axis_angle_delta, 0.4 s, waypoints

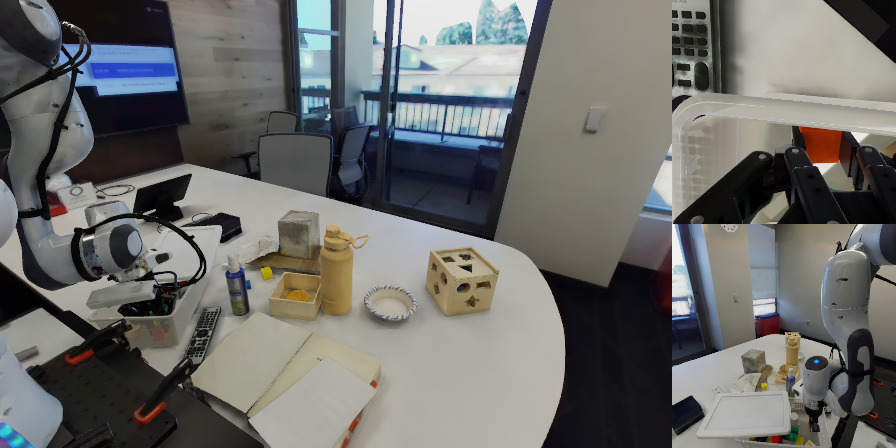R 321 180 39, 2 -14 -99, -59 79 -13, 29. Camera -8 -532 643, 78 45 -44, 49 -87 -1

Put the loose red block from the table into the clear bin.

position: 0.1 -0.2 0.2; rotation: -0.01 -0.14 -0.99 1.4; gripper: 0.7
